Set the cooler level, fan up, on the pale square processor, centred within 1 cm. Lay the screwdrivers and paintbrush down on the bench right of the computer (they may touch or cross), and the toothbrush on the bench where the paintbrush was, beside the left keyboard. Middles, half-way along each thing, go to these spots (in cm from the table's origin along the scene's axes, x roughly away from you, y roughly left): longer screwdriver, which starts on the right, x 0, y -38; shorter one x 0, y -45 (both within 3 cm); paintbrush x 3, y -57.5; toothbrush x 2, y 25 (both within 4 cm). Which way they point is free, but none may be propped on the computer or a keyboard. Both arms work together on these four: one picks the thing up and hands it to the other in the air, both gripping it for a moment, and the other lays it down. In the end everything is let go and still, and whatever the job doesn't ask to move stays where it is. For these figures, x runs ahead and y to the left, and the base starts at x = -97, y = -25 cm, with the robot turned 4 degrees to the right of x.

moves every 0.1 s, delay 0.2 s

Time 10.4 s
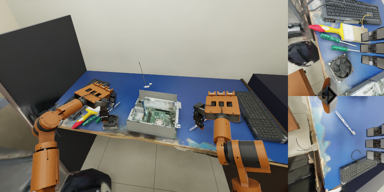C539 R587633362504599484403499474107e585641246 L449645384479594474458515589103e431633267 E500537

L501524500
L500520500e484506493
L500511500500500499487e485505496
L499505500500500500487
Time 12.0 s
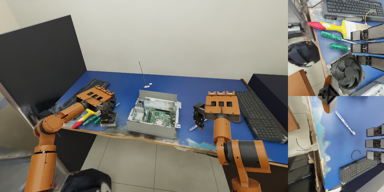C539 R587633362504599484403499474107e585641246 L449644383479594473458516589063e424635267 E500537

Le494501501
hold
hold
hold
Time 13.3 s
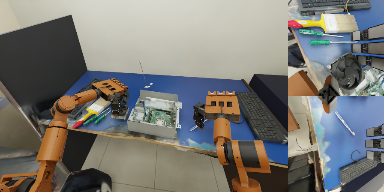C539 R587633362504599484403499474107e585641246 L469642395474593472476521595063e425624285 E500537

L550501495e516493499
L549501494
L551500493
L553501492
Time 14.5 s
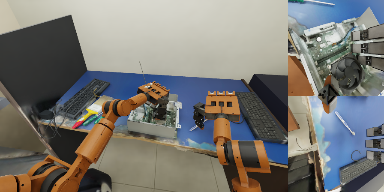C539 R587633362504599484403499474107e585641246 L524643388475593472477522595063e449611285 E500537

hold
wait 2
L500503498
L500506496499501500500
L500510495
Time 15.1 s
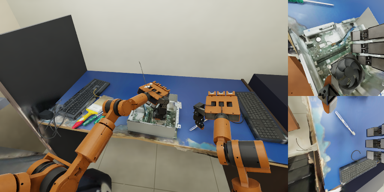C539 R587633362504599484403499474107e585641246 L524643388474593473476521595063e448611285 E500537

L501513495500502500500
L501514497e489504504
L500515499e490503504
L498511501
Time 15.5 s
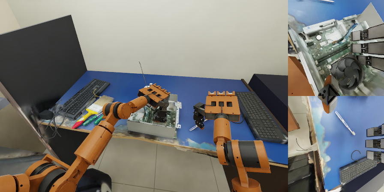C539 R587633362504599484403499474107e585641246 L524648386474592472478523595063e446613285 E500537

L500508500
L500506500
L500505500
L500502500
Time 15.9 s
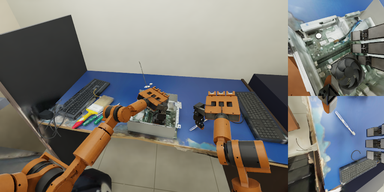C539 R587633362504599484403499474107e585641246 L523651387474593473478521595063e443613286 E500537

hold
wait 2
L500501500499500501505
L500501500499500500505
L500500501500500500510
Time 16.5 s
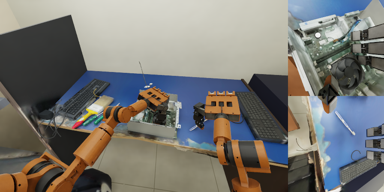C539 R587633362504599484403499474107e585641246 L524652387474593473478522595067e444613286 E500537

L500500501500500500511
L500498501500500500515
L500496502500500500514
L501489502
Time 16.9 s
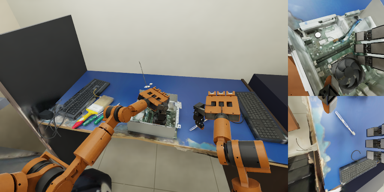C539 R587633362504599484403499474107e585641246 L524652387474593473478522595088e444613287 E500537

L501482502
L491480503
L482480506
L463487509
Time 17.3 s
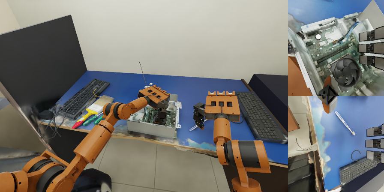C539 R587633362504599484403499474107e585641246 L523645387474593473479522595089e442613288 E500537

L449492510
L441496511
L440497511
L439496512
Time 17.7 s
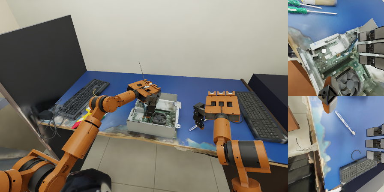C539 R587633362504599484403499474107e585641246 L501641392474593473479522595089e429616291 E500537

L439495512
L443495508504496499496
L448496505509493499500
L454498499515488498492
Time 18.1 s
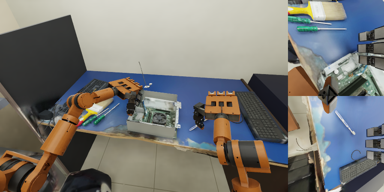C539 R587633362504599484403499474107e585641246 L479638396475593475476519595083e416622289 E500537

L459498495520485497489e494540444
L461499493523483497494e502538436
L463500491523483496490
L461502491521482497491
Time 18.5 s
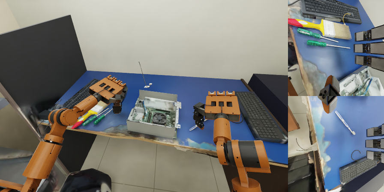C539 R587633362504599484403499474107e585641246 L462636394481598497458495591063e409634272 E500537

L460501491519481498488
L454509490510478500500
L448515489501476501500
L443520488494474502500
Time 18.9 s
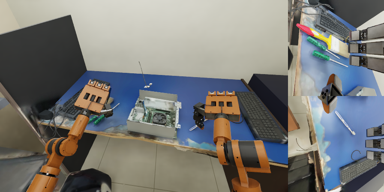C539 R587633362504599484403499474107e585641246 L445637391480596517435474571052e418640251 E500537

L441522488491473502500
L444522488491473501500
L446521489492474501500
L461515492494481500500
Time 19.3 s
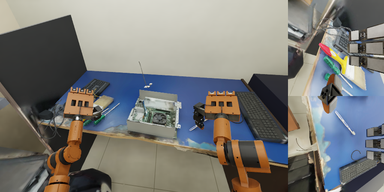C539 R587633362504599484403499474107e585641246 L419644386473596499413476543053e440636245 E500537

L476510496496487497500
L489505499498494498500
L499502502
hold
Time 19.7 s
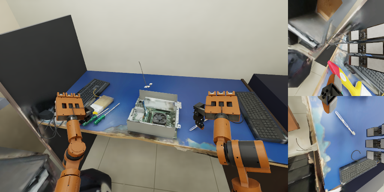C539 R587633362504599484403499474107e585641246 L407649383474595486406478526053e449631248 E500537

hold
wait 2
L496509499500499500500
L492517498
L491523498500499501500
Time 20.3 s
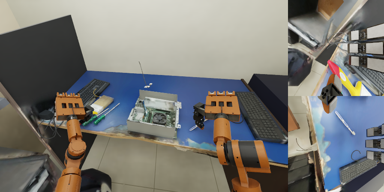C539 R587633362504599484403499474107e585641246 L407651383474596487406478526053e446632249 E500537

L492527498e472514498
L498521502e476511503
L501514506
L504506510500499500496
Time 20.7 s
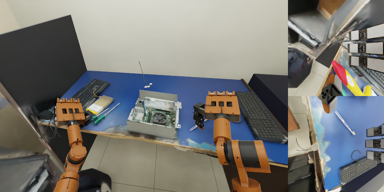C539 R587633362504599484403499474107e585641246 L404661383473595485406477525053e441635249 E500537

L506503511
L504502509500500500494e489502509
L501502505500500500491e486504506
L500503502501500499482
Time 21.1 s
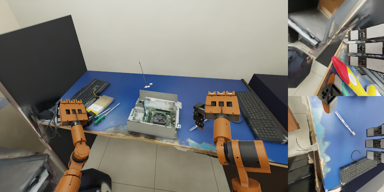C539 R587633362504599484403499474107e585641246 L406662387473595485406477525037e437636252 E500537

L500503501500500500479
L500503500500500500485
L500502500500500500481
L500500500e490503501
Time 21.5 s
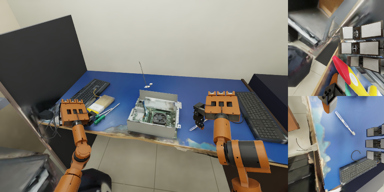C539 R587633362504599484403499474107e585641246 L406663387474595486406478524000e433637253 E500537

L500498500501500499500e489503501
L500486501506500496500
L499476500510500494500
L499468500513500493500
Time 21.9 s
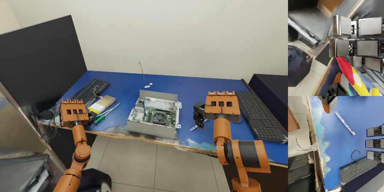C539 R587633362504599484403499474107e585641246 L406662387476596488405479524000e431638252 E500537

L499465500514500493500
L500471499512500494500e483505496
L500477499509500495500e484504498
L500489500504500497500
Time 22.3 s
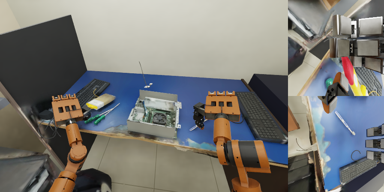C539 R587633362504599484403499474107e585641246 L406648387485599507403484520000e427639250 E500537

L499497501
hold
hold
hold
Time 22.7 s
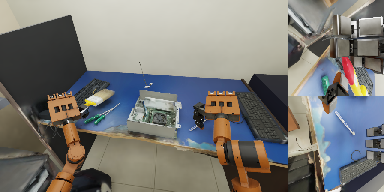C539 R587633362504599484403499474107e585641246 L406646387488599510403486520000e424640249 E500537

hold
R497497499500500503500 L506497496502501497500
R494495499501500506500 L511495492503502495500
R488490498503500514500 L522489484504504489500
R483486497505500520500e506501504 L532486477506506484500
R479482496506500525500e508501505 L541483471508508480500e500502467
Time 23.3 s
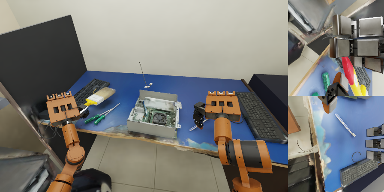C539 R584631362494599486404490474107e585640247 L410642384496599515403493522000e424641245 E500537

R478482494505499527500 L545482468508509478500e495502464
R477479495506499528500 L546480467509510476500
R476479495506500528500 L545480466509510476500
R476480495506500528500e496500489 L545481466508509477500
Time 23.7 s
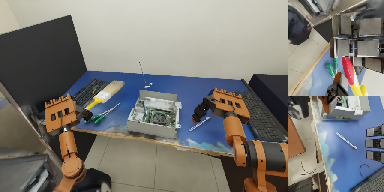C539 R575623360457590494415457471107e582639245 L429634372530592526409520536000e425641232 E500537

R476480495506499528500e424466457 L546480466508509478500
R477481495506499528500 L545480467509509478500e480492477
R475479495507501533500 L545481467509509478500e477489481
R477480494506500528500 L545479467509509478500
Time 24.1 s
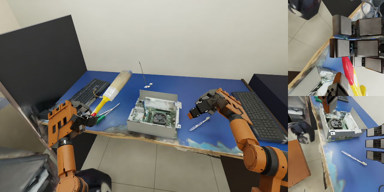C539 R564615358423564500440428465107e569634235 L449625358563571531426543552000e421640220 E500537

R476480494506500528500 L545479466509509478500
R476481494506499528500 L545481468508509479500
R476480495506499527500e508501482 L546483470507509480500
R476481495506500527500e508501482 L547489478505507484500
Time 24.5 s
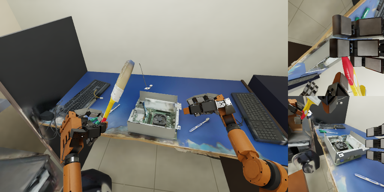C538 R546605358402521505479412457107e557629224 L464616345588538527455557568000e409638218 E500537

R476481495506499527500 L549495486502506488500e510502518
R479485495505499523500 L552502496499504493500e519502525
R483486496504500520500 L553507503497503496500
R489491498503500512500e506502495 L553509507496503497500
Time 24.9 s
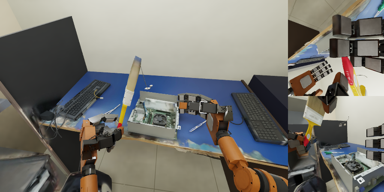C538 R537598356401484505512415449107e558628218 L485617340595524520469562572000e415638222 E500537

R493496499502500506500e510506499 L553509507495503498500e533494525
R497499500 L548508506496502499500e528494528
L543507506497502499500
L530504505497502499500
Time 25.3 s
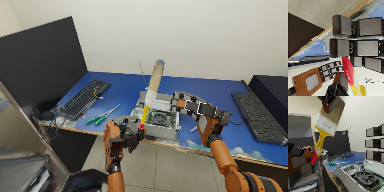C538 R535596356404474505520417448107e560629216 L506621343596523515473567569000e427636230 E500537

Re516510505 L519502503
Re516510505 L509501501e501499515
L503499500e496501513
L500498501
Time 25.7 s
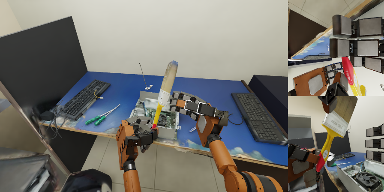C538 R535597356403475504519417448107e562630217 L513623344597522513475569568000e432634234 E500537

hold
hold
hold
hold
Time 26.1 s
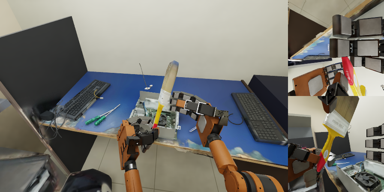C538 R535596356403474505520417448107e562630217 L513623344597522513475569568000e431634236 E500537

hold
hold
hold
R496496498501502498500
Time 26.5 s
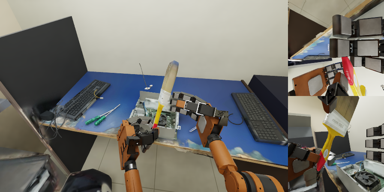C538 R535596356403474505520417448107e561630216 L513623344597522513475569568000e431634236 E500537

R491494497502504497500
R484490497504505496500e485489493
R480489498504506495500e498500500
R478492500502504495500
R478494502501501497500
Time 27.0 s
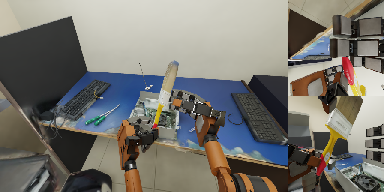C538 R529592355403478510512419443108e558627215 L513623344597522513475569568000e431634236 E500537

R484496502e506508513
R489496502e510510514
R494498501500501499483
R498499501500500500483
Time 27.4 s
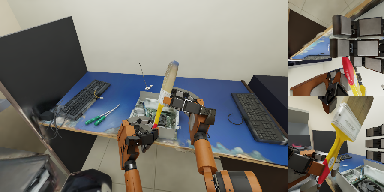C538 R522590355403480511510419442108e559629218 L513623344597522513475569568000e431634236 E500537

R499500500500500500492e517512513
R499500500500500500488e522516517
R499500500500500499491
R500500500500500500488
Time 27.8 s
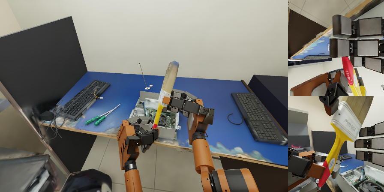C538 R521590356403480511510419442075e563632222 L513623344597522514475569568000e431634236 E500537

Re515509512
Re516510514
hold
hold
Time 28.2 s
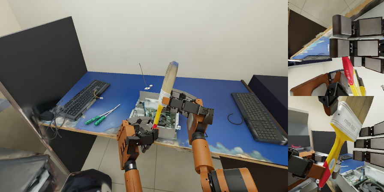C538 R521590356403479511511419442069e566634224 L513623344597522514474569568000e431634236 E500537

hold
L499500500500500500514
L499500500500500500509
Re516508515 L499499500500500499518
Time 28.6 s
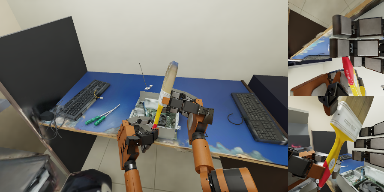C538 R522590356403479511511420441069e568636226 L513623344596523513474569567010e431634237 E500537

Re520510519 L498499500500500500516e491503515
R501500500 L496498499500500500520e488504517
R503499500 L495497500500500500513
R509502500e521508513 L487495499500500500515
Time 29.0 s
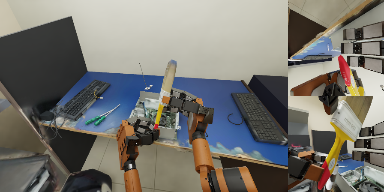C538 R521590356403480511509420441069e572638230 L513622344597522513475569568039e429635239 E500537

R514503499499500499500e528510515 L479494498500500500511
R525511504495503493500 L479494498e478506504
R533517509492505489500 L481495498e480505506
R542524514488508484500 L488497499
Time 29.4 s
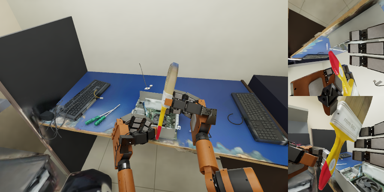C538 R527593356402485513506417444069e577639233 L506620343597522514475569568053e423637240 E500537

R547527517485510481500e514503533 L495500499
R549527518485510480500e514502540
R549526519485510479500
R549527519485511479500 Le496500509
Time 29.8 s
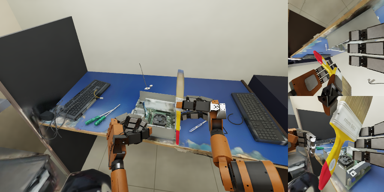C538 R545605362405518525474411464069e579640241 L503618343597521514475569568053e419638242 E500537

R550526519485511479500 Le496500511
R550525520485511479500e517496544
R550525520486511479500e521494544
R551525520486511478500
